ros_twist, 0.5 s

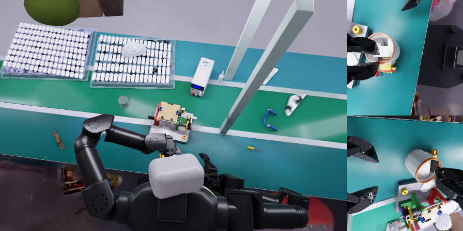R 257 -134 58, 61 38 -69, 79 -27 55, 58. L 275 39 100, 2 2 -100, -10 99 1, 16. Camera 49 -5 1389, 34 2 -94, 5 -100 0

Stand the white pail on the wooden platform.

right_twist: {linear: {x: 0.000, y: 0.000, z: 0.000}, angular: {x: 0.00, y: 0.00, z: 0.00}}
right_gripper: {position: 0.058}
left_twist: {linear: {x: -0.001, y: 0.000, z: 0.059}, angular: {x: 0.00, y: 0.00, z: 0.00}}
left_gripper: {position: 0.017}
